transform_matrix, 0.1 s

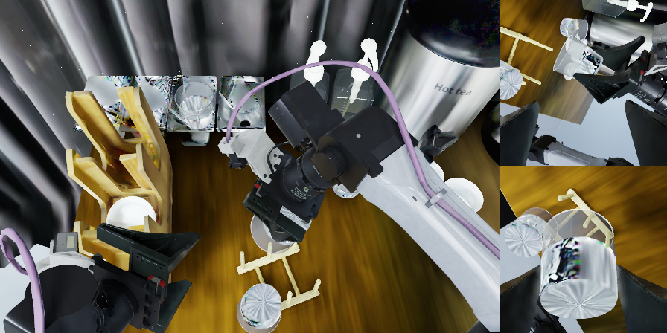R 295 -42 227, 10 44 -89, 87 -47 -14, 72. L 212 111 301, 75 -43 -50, 44 -24 87, 87. Camera 50 36 812, 51 -5 -86, -9 -100 0
right matrix: 0.483 0.870 0.098 0.295 0.762 -0.473 0.441 -0.042 0.430 -0.138 -0.892 0.227; gripper: 0.072
left matrix: 0.496 0.438 0.750 0.212 0.868 -0.244 -0.431 0.111 -0.006 0.865 -0.501 0.301; gripper: 0.087

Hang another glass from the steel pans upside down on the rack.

right matrix: 0.415 0.908 0.068 0.309 0.866 -0.416 0.275 -0.058 0.278 -0.055 -0.959 0.211; gripper: 0.030
left matrix: 0.497 0.438 0.750 0.212 0.868 -0.245 -0.432 0.111 -0.005 0.865 -0.501 0.301
